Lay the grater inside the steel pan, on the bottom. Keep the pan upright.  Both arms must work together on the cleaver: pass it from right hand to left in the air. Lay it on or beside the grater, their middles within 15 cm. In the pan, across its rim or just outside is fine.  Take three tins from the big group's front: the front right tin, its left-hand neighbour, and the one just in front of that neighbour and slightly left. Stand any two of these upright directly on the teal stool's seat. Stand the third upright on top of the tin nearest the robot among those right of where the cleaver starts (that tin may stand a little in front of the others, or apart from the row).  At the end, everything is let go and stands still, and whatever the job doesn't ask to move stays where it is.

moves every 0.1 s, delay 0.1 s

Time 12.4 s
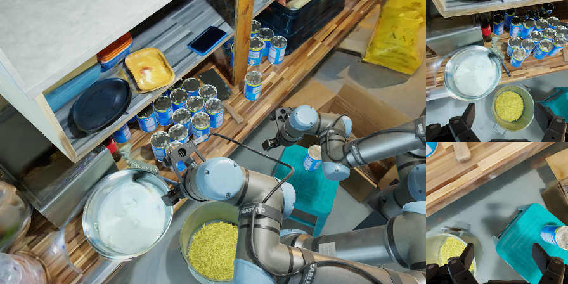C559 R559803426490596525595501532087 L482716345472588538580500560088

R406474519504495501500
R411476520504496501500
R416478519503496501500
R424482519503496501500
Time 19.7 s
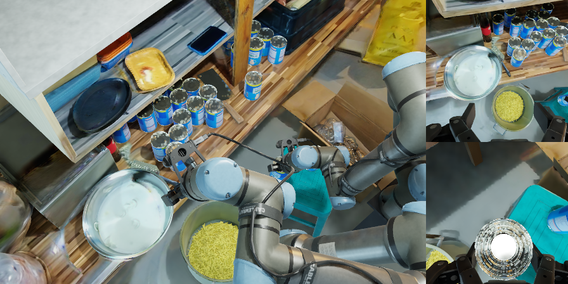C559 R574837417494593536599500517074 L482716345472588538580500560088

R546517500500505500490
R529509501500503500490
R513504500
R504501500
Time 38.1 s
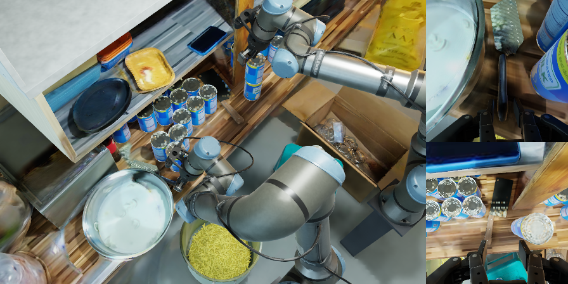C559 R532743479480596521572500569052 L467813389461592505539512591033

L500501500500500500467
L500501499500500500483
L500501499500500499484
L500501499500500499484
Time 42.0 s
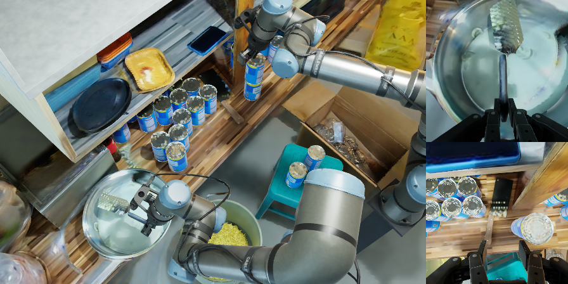C559 R532743479480596521572499569052 L446795345462592506544512589016

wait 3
L500505500500500499490
L500510500499500497490
L500514500498500496490
L499514500498500496490
L499514501498500496490
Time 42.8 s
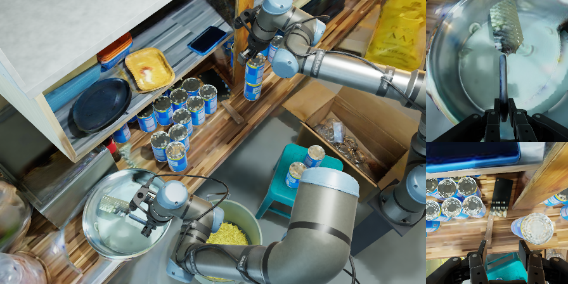C559 R532743479480596521572499569052 L446798345465593505544512589016

L499514501498500496490
L500514501499500497490
L500514500499500497490
L500514500
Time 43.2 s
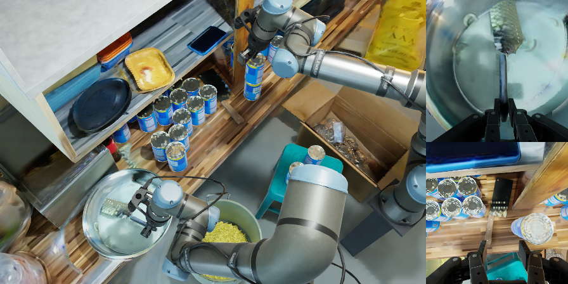C559 R532743479480596521572499569052 L446803345469595503545512589016

L500514500
L500513500
L500512500
L500510500
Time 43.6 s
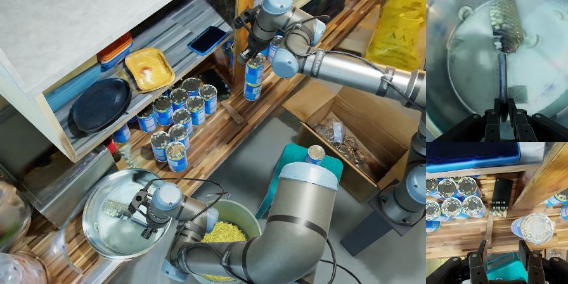C559 R532743479480596521572499569052 L446808345470595503545512589016

L500508500
L501507500
L501507500
L501505500500500500524
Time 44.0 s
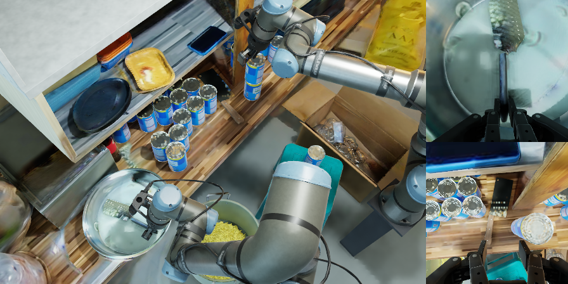C559 R532743479480596521572500569052 L446810345470595503545512589016

L500503500500500500524
L500502500499500500524
L500501500499500500515
hold
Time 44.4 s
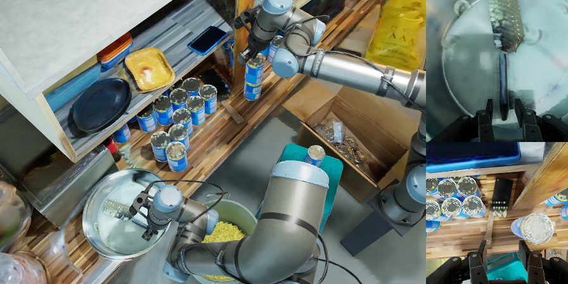C559 R532743479480596521572500569052 L446811345470595502545512588039

hold
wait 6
L500490500
L500480500
L500461500
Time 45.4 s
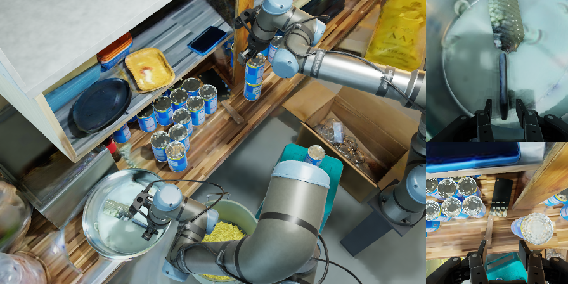C559 R532743479480596521572500569052 L446810345470595502545512588040

L500452500
L500445500
L500445499
L500445499
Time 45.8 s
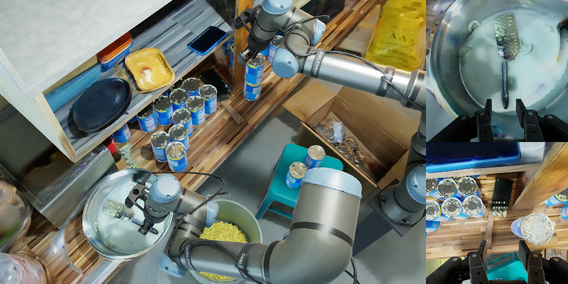C559 R532743479480596521572500569052 L446793345470595502545512588040

L499445499
L499455500501500500510
L499464500501500500510
L500482500500500500509
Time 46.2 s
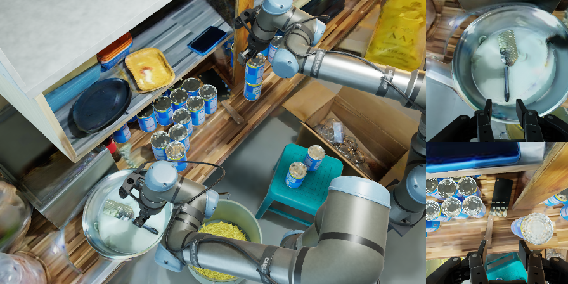C559 R532743479480596521572500569052 L446775345470595502545512588045

L500492500
hold
hold
hold
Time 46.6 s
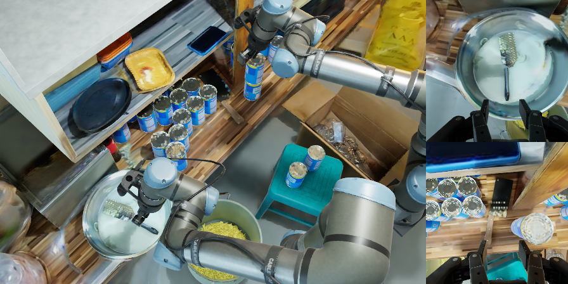C559 R532743479480596521572500569052 L446772345470595502545512588050

R497507500
R490527499500502501500
R482555497500504501500
R478581493500506502500
R479595489501507502500
R485602485501508502500
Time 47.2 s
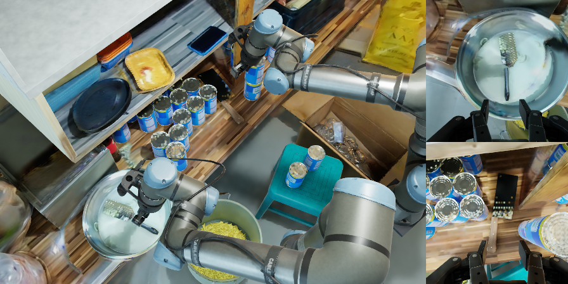C559 R525763478479595523575501566052 L446772345470595502545512588050

R492599482501508502500
R499587481500507502500
R504568483500505502500
R505544489500503501500
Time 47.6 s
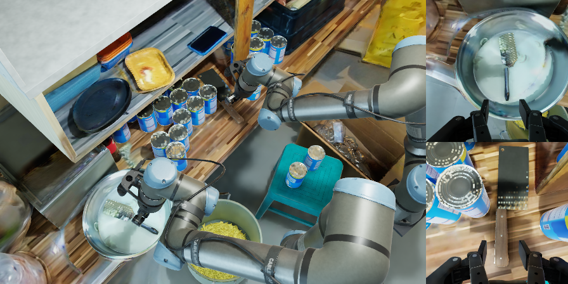C559 R523797471478594526581503558052 L446772345470595502545512588050

R503521495
R500506499
hold
hold
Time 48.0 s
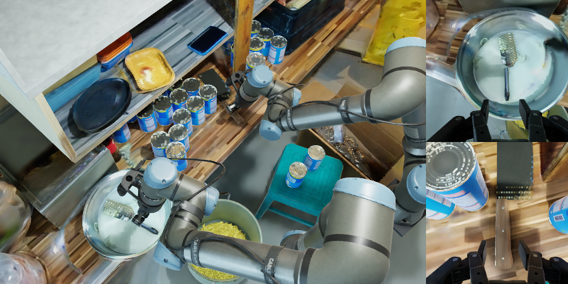C559 R523805469478594526582503557052 L446772345470595502545512588050

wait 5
R499504502
R498508503
R497511505
R497510505
R497510505500501501500
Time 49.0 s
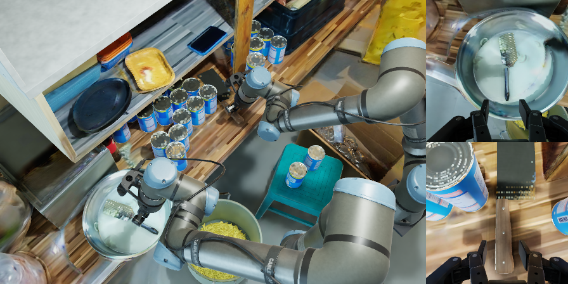C559 R523808470478594526582503557052 L446772345470595502545512588050

R497510505
R497510505
R498510505
R498508504
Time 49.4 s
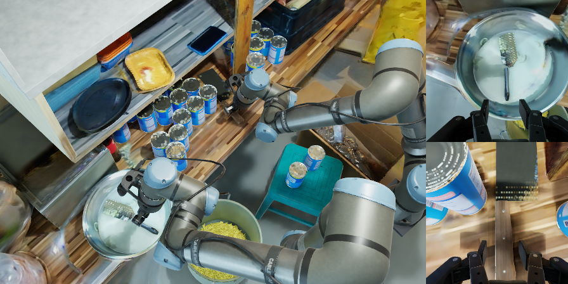C559 R521811472478594526583504556052 L446772345470595502545512588050

R499507504
R498505503
R499504503
R499502502500500500460
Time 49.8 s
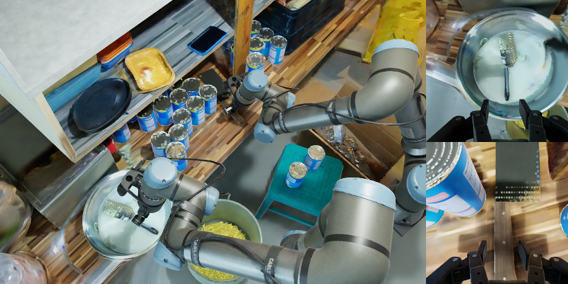C559 R521814473478594526583504556052 L446772345470595502545512588050

R500501502500500500460
R500500501500500500460
R501501501500500500464
R501500501500500500470
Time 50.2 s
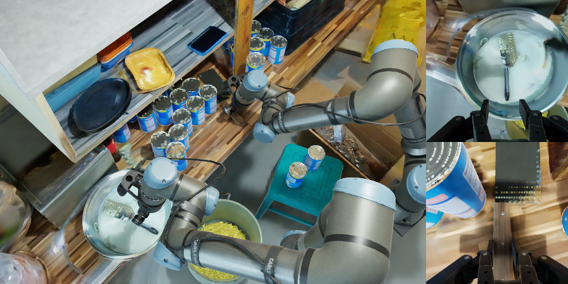C559 R520814473478594526583504556030 L446772345470595502545512588050

R501500501500500500470
R501500500500500500470
R500500500
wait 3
R501497500
R501493499
R503492495
R505493491
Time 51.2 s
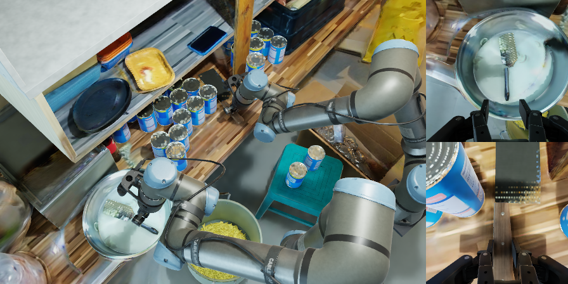C559 R521813473478594526583503556030 L446772345470595502545512588050

R507496487
R507497487
R507497486
R507497487
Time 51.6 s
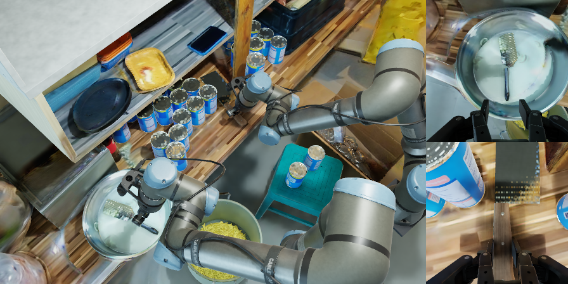C559 R524813469478594526583503556030 L446772345470595502545512588050

R507497486
R506497487
R504499490
R502501493
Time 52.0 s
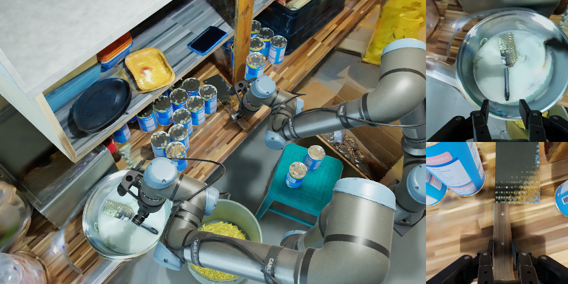C559 R527813464478594526583503556030 L446772345470595502545512588050

R500501497500500500522
R500499498500500500522
R499498500500500500522
R499498500501500501516
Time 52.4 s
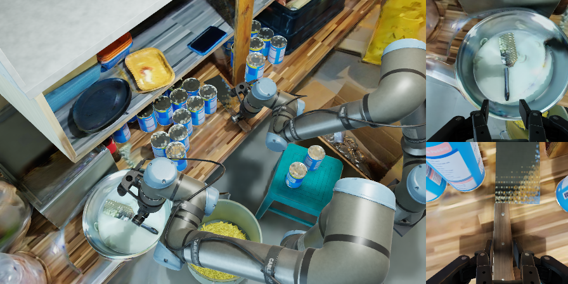C559 R528813463479594526583503556042 L446772345470595502545512588050

R498498500
R499498500
R499498499
hold
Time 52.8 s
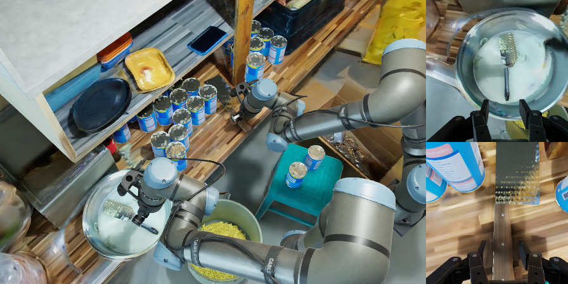C559 R528813463478594527583503556052 L446772345470595502545512588050

hold
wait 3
R497489504
R494477508
R493479509
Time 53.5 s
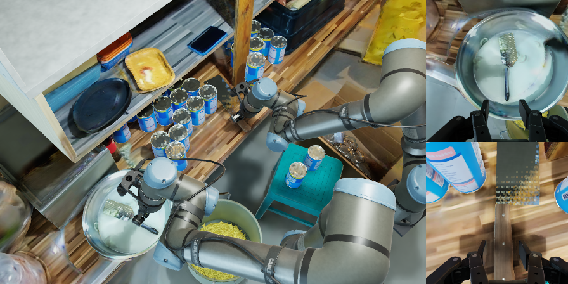C559 R527811463478594527583503556052 L446772345470595502545512588050

R496490508
R497498506
R498500506
R498500505
